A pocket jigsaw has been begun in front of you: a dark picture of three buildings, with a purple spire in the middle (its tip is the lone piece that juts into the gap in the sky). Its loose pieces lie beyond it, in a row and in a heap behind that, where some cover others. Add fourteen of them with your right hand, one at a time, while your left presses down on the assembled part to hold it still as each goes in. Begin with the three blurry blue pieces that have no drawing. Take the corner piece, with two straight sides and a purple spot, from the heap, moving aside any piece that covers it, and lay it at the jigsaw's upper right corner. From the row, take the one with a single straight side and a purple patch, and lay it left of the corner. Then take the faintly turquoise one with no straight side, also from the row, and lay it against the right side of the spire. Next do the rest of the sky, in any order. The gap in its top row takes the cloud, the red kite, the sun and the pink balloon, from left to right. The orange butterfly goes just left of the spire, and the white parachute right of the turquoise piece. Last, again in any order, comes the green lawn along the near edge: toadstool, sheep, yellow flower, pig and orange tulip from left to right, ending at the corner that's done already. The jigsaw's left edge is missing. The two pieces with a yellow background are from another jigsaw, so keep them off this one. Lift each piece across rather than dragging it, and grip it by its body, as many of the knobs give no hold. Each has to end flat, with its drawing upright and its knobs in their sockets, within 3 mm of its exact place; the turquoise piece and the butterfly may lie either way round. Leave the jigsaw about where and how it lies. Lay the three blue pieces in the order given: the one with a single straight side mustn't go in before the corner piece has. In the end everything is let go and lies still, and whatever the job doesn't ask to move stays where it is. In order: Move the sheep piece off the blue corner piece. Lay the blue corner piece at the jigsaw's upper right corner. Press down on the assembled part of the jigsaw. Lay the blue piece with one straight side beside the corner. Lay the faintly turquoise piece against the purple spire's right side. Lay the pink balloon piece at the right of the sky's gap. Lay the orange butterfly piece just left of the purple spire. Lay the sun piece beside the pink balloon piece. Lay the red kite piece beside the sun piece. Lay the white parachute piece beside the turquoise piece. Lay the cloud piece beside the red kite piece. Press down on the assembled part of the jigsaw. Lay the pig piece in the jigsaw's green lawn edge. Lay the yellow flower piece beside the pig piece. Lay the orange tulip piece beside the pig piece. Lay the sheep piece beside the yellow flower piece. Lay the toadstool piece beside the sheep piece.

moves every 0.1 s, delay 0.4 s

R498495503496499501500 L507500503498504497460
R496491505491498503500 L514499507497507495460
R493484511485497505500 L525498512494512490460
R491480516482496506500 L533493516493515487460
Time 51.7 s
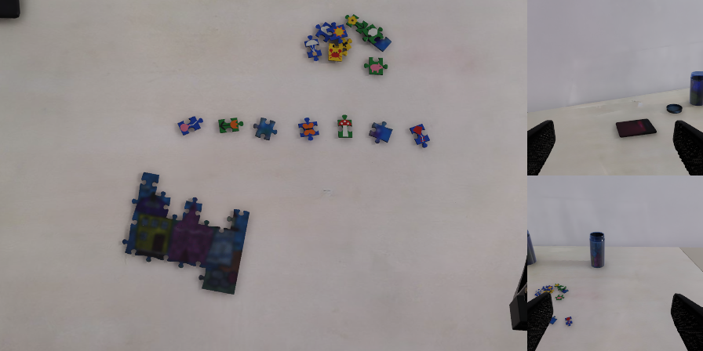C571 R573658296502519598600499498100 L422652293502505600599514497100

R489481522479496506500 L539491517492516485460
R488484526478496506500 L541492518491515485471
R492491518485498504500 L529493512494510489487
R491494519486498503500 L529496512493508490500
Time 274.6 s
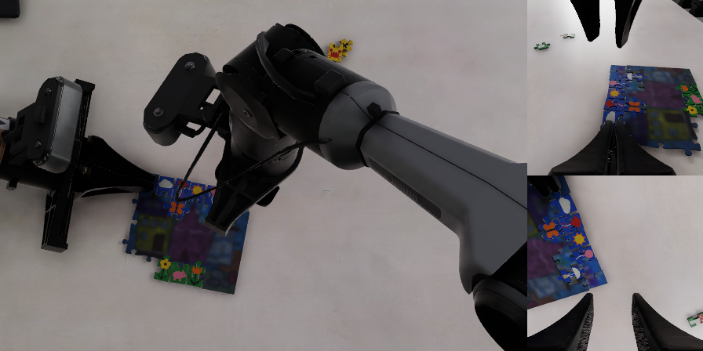C571 R509701316500600501552500586031 L483707314590544491491499400001

R521501527499512500500
R519501525499511500500
R516501520499510499500
R513503515499511499500
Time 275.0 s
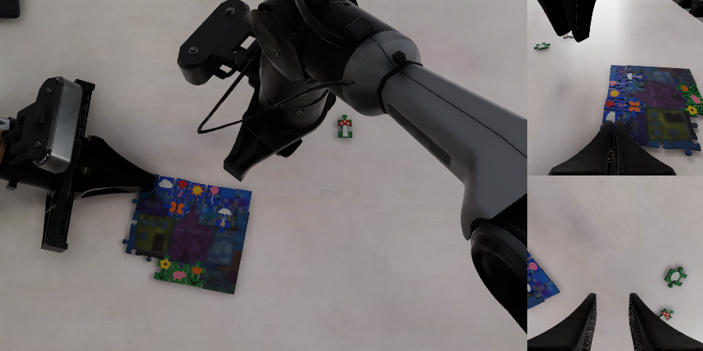C571 R515702327500600500563500577026 L483707314590544491491499400001

R511505511499511500500
R510505510499511500500
R509505508500509500500
R506505505500510500500
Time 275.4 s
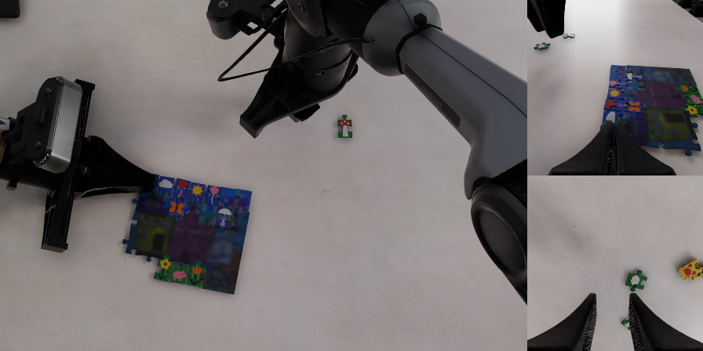C571 R519702335500600500572500569026 L483707314590544491491499400001

R504506503500510500500
R504508502500511500500
R504508502500510500500
R504506502500507500500
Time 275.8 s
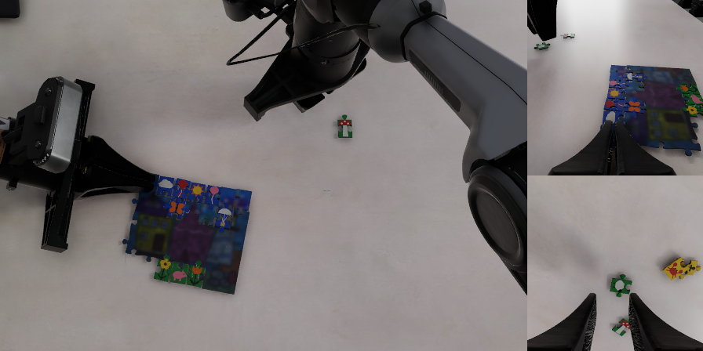C571 R521704338500600499579501561026 L483707314590544491491499400001

R504504501500504500500
R504502501
R504502501
R504502501
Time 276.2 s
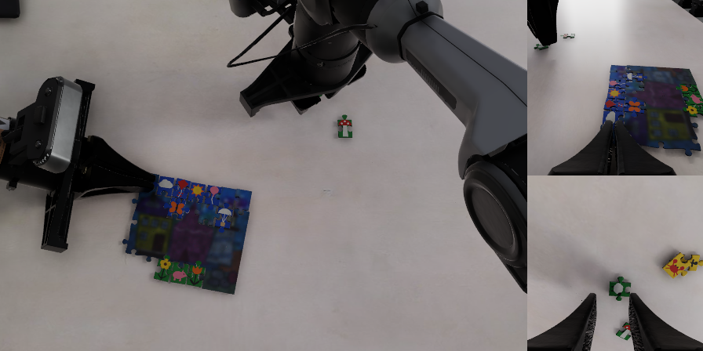C571 R522706338500600498585501553026 L483707314590544491491499400001

R504502501
R503501500
R502501500
hold
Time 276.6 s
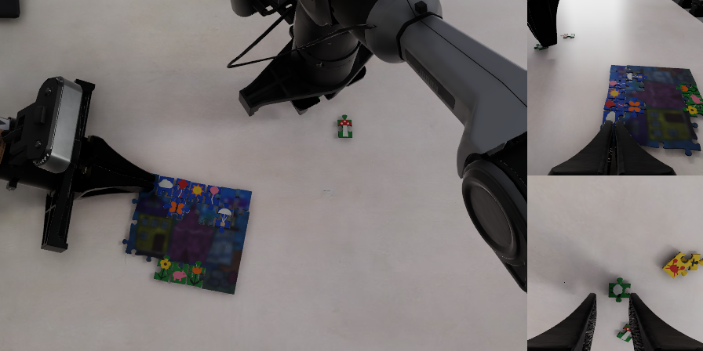C571 R522707338500600498586501552026 L483707314590544491491499400001

hold
hold
R501502500
R501504501
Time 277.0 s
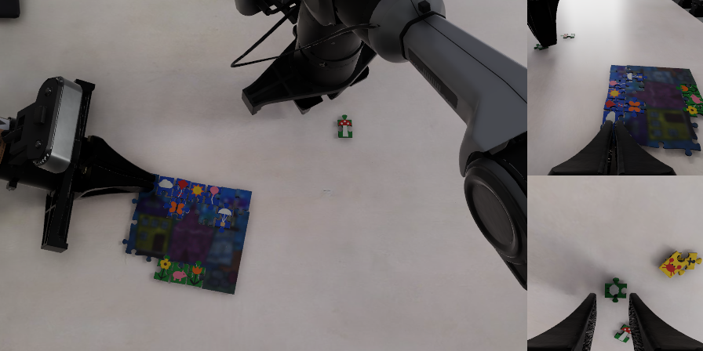C571 R522707338500600498586501551026 L483707314590544491491499400001

R501507501
R501509501
R501507500
R500504500
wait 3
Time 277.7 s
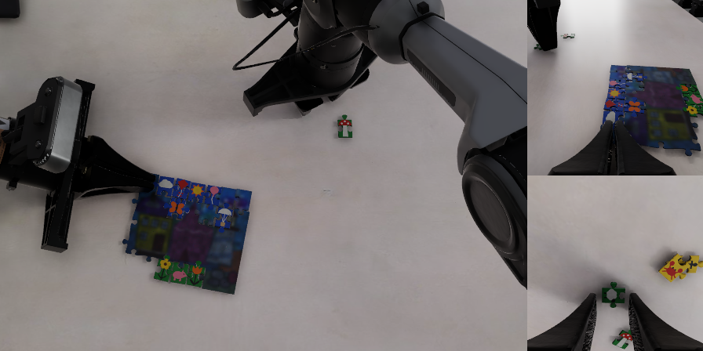C571 R523709339500600499586501550026 L483707314590544491491499400001

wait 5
R500501500500501500487
R500501500500501500487
R500501499500500499494
hold
hold
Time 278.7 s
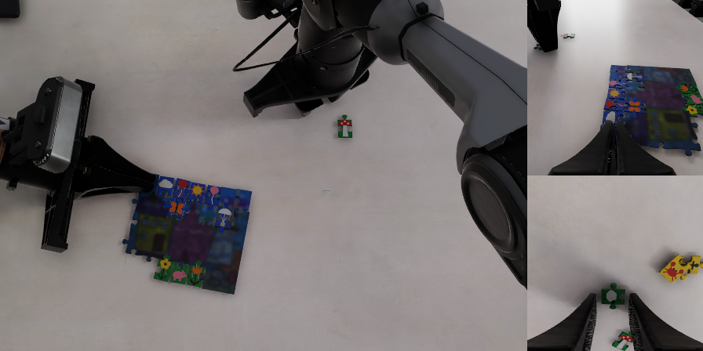C571 R523709339500600499586501550023 L483707314590544491491499400001

hold
R499498498500500500506
R499496498
R500490499
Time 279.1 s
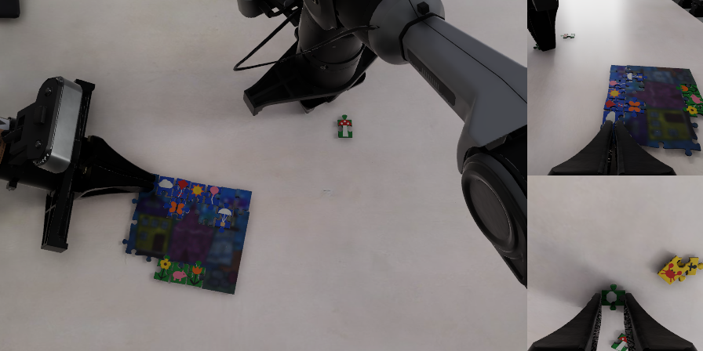C571 R523709339500600499587501550017 L483707314590544491491499400001

R500485498
R495479493500493499500
R489473489500487500500
R480474481501484500500
R473478473501483500500
R472482470501485500500
R472487469501486500500
R472489469501486500500
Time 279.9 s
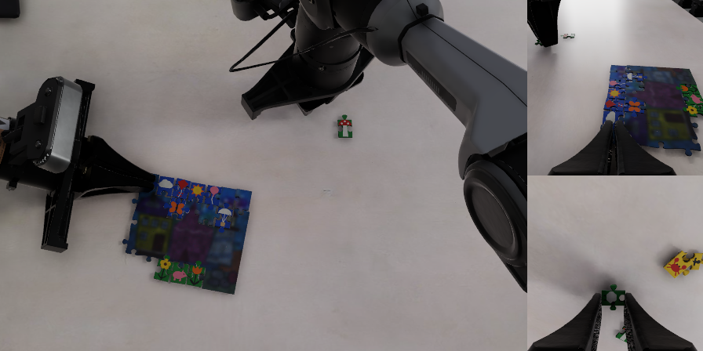C571 R521706337500600499583501555017 L483707314590544491491499400001

R474490472502487500500
R473490472502486501500
R471490473502486501500
R472490475502486501500
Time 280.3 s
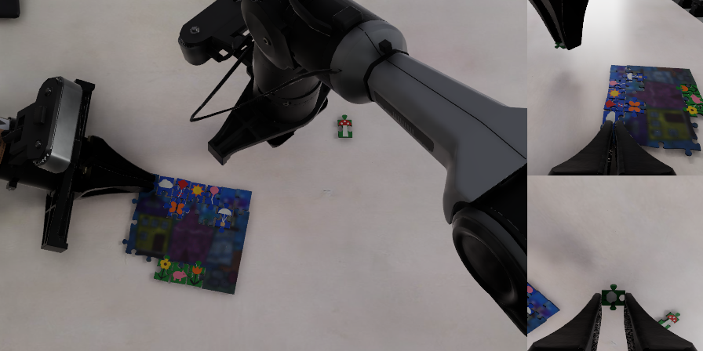C571 R512704326501600498573501568017 L483707314590544491491499400001

R471491473502486501500
R471491472503486501500
R472491473503486501500
R473490474503487501500
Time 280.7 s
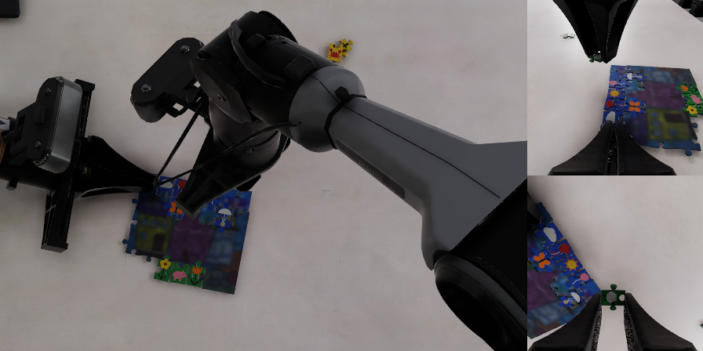C571 R504704316502600497563501578017 L483707314590544491491499400001

R474490476502488501500
R477490480502489501500
R480490484502491502500
R486491492502494501500
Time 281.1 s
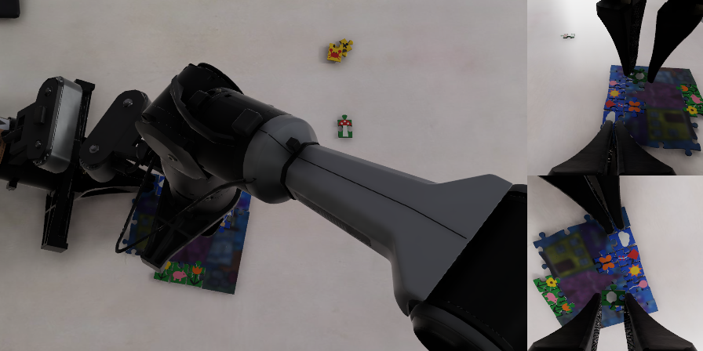C571 R495704305502600498550501586017 L483707314590544491491499400001

R489494494502492501500
R490496495502490501500
R490498495501489501500
R491498496501490501500
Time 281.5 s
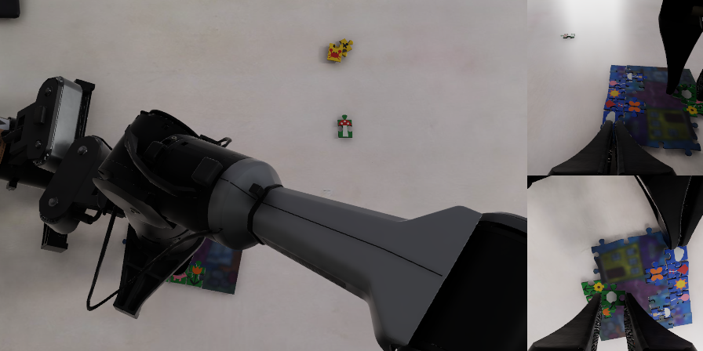C571 R488704297502600499541500591017 L483707314590544491491499400001

R492499499502490501500
R493500501502489501500
R495501502502488501500
R496502503502489501500
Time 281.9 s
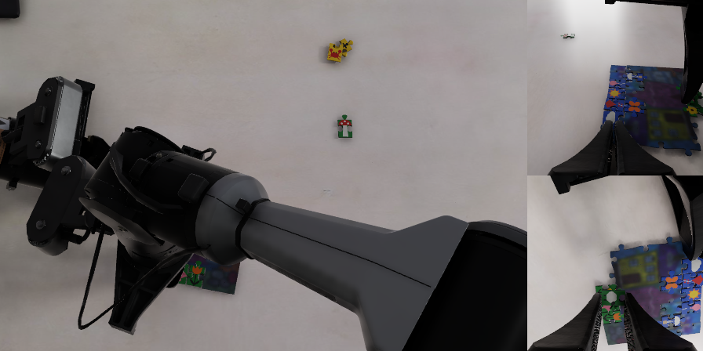C571 R487705295502600499533500594017 L483707314590544491491499400001

R497499502501492501500
R498498502501495501500
R499496501501497500500
R499496501
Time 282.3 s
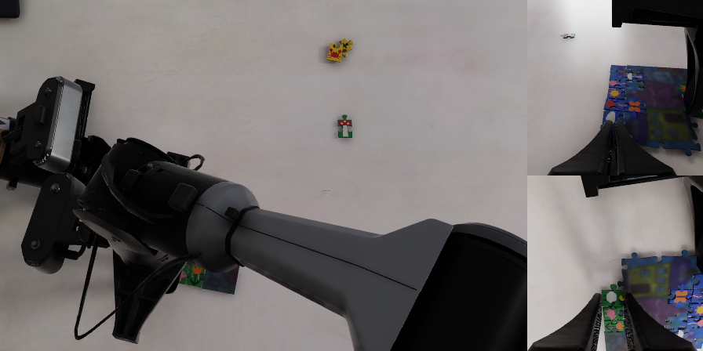C571 R485707294502600499523500597017 L483707314590544491491499400001

R499496501
R499495501
R499495501
R499496501
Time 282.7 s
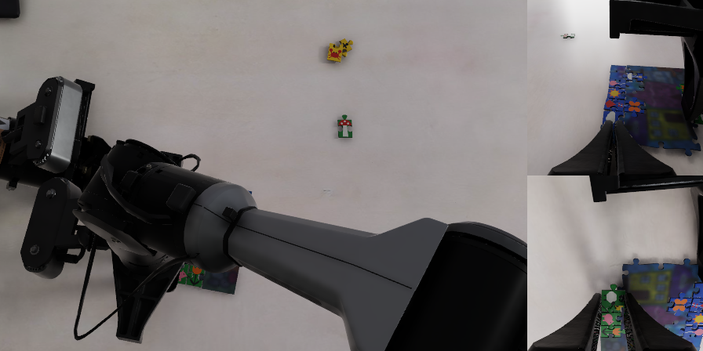C571 R485707294502600499519500598017 L483707314590544491491499400001

R499496501
R498496501
R498496501
R498496501
R499497501
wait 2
